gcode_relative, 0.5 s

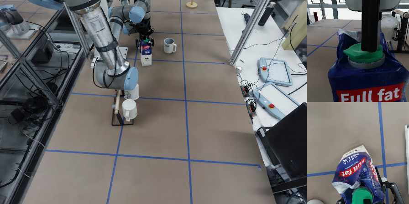R 293 -20 214, -3 16 -99, -99 13 5, 0. L 295 -28 100, 17 -87 -46, -98 -19 0, 77. Camera 413 -1071 916, -3 57 -82, 100 6 0

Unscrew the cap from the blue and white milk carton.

T1 G91 G1 X-0.8 Y-0.3 Z-0.3 A0.0 B-1.7 C10.2 S0.0
T2 G91 G1 X0.2 Y-0.3 Z0.1 A0.0 B0.0 C0.0 S76.2
